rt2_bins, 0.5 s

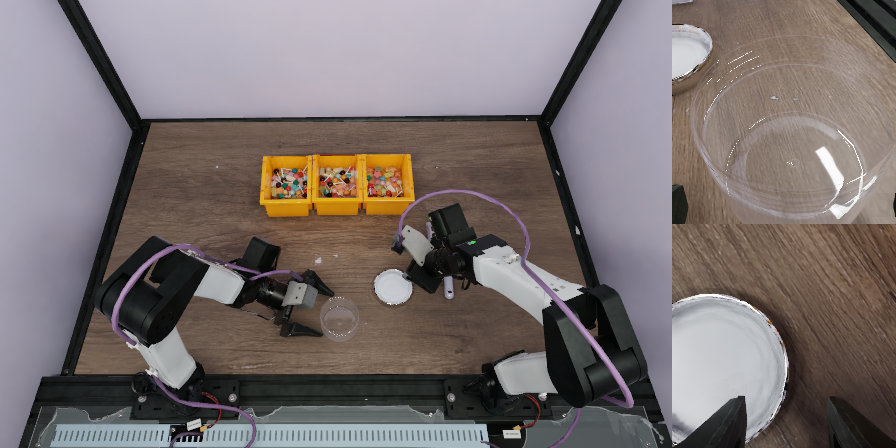R 257 -155 51, 28 39 -88, 83 -56 1, 35. L 167 39 31, -23 -88 -41, -97 26 -1, 87. Camera -169 5 945, 52 0 -85, 0 -100 -1

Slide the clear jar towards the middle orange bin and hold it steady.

0 131 133 116 128 129 128 153 125 116 126 128 128 128 0
